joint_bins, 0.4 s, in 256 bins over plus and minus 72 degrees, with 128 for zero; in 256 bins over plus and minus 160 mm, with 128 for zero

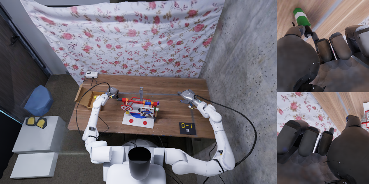R joints -90 -73 40 -107 -23 31 15, 519 -345 320, 41 13 -90, -86 -27 -43, 41, tips -43 -135 237, -42 -186 237, -13 -139 139, 5 -144 129, 24 -149 124. L joints 30 33 17 -71 66 -23 -20, 686 256 77, 15 -2 -99, 99 -3 15, 18, tips -53 154 222, -53 181 223, -25 148 130, -6 152 122, 13 163 111. Camera -184 -19 1426, 56 3 -82, 3 -100 -1

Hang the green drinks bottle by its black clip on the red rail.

128 128 128 128 128 128 128 120 128 128 128 128 128 128 128 128 128 128 128 128 128 128 128 125 130 124 116 120 124 112 0 128 128 128 128 128 128 128 128 128 128 128 128 128 128 128
